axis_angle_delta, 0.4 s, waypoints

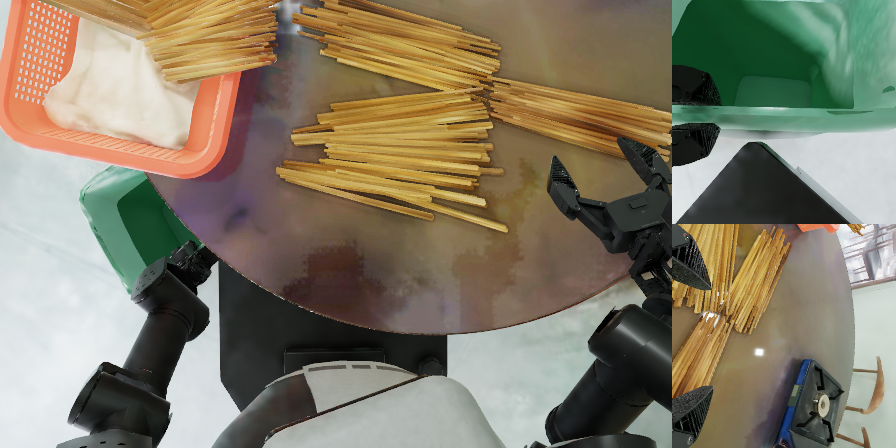R 369 -338 199, 77 23 -59, 25 -97 -4, 92. L 182 308 -336, 17 3 -99, -76 -63 -15, 11. Camera 295 34 1040, -4 -3 -100, -1 -100 3

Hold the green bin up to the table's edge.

left position: -1.2 -0.1 0.6; rotation: 0.27 0.15 -0.95 0.4; gripper: 4.9
